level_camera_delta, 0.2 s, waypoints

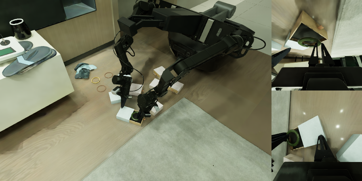R -91 899 711, -19 77 -61, -72 32 62, 0. L 15 894 609, -43 87 -22, 40 -3 -92, 11. Camera 948, 0 73 69, 100 0 0

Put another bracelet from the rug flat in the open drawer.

L500513503500501499489
